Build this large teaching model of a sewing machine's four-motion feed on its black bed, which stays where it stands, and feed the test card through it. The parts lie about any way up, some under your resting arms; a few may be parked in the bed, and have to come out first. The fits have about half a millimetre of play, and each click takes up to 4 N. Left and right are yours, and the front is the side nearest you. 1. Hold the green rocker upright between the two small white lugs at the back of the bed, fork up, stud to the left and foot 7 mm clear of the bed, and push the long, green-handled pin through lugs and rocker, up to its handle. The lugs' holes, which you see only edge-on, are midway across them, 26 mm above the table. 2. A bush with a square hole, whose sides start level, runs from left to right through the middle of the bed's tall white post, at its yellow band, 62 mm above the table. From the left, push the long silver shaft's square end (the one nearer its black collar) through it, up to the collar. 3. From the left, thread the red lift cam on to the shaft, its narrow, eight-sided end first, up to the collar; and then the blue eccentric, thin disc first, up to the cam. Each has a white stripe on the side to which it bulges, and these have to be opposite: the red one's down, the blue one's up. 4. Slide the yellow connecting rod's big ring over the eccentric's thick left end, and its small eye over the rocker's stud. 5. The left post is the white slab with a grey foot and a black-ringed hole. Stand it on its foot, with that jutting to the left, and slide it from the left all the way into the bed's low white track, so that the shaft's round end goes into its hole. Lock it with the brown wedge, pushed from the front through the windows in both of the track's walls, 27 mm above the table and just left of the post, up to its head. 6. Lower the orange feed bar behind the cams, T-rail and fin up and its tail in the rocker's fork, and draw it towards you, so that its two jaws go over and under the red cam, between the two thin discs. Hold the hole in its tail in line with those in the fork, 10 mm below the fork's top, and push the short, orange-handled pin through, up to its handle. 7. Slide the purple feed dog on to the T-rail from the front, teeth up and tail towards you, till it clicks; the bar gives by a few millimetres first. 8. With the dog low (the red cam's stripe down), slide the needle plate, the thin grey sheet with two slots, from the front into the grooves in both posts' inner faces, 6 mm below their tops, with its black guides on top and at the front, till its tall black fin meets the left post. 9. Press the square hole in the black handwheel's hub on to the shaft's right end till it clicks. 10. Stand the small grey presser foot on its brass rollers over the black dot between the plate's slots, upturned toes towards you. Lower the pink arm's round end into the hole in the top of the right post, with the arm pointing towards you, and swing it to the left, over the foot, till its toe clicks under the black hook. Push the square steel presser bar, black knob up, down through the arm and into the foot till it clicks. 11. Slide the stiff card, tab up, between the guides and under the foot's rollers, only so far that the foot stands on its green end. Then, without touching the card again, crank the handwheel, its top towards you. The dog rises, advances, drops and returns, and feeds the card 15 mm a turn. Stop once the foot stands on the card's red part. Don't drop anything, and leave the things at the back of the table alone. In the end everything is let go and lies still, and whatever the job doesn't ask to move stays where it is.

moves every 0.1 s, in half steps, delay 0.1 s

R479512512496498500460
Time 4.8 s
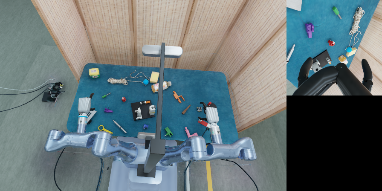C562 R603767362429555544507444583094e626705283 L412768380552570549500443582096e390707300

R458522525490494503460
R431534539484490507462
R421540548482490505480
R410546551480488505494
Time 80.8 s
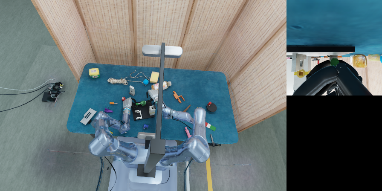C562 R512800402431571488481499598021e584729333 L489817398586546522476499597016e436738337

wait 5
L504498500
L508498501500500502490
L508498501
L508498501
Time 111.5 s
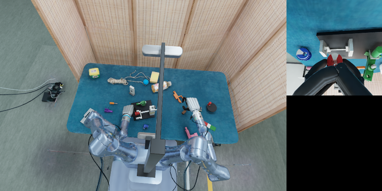C562 R577779380428566523496464593023e598744259 L488809373573568500497503600030e427734337

L510500501
L510500501
L506500502
L504500502
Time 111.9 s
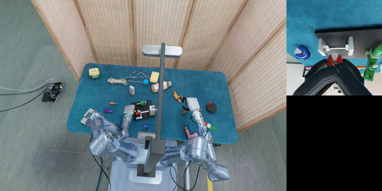C562 R577779380428566523496464593023e598744259 L490809374573568500497503600030e429735337

L504500502
L504500500
L504498500
L506498502
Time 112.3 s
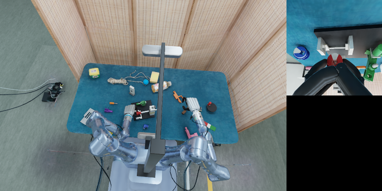C562 R577779380428566523496464593023e598744259 L490809374573569501496503600030e429735337

L506500502
L508500499
L508500499
L506500500
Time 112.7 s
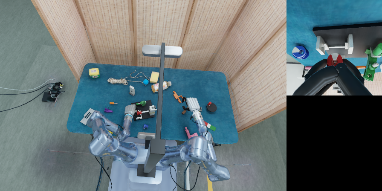C562 R577779380428566523496464593023e598744259 L492809374573569501496503600030e430735337

hold
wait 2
L506500500
L512500501500498500490
L514500501
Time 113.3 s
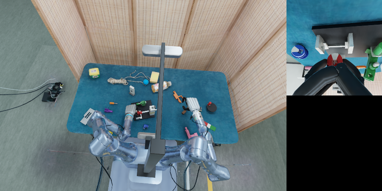C562 R577779380428566523496464593023e598744259 L493809374573569501496503600030e431736337

L514500501
L516500503
L516498501
L516498501
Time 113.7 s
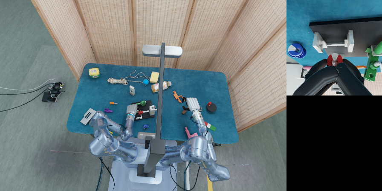C562 R577779380428566523496464593023e598744259 L495809375572569502495503600030e434737338

L518498501
L518498501
L518500501
L520498500
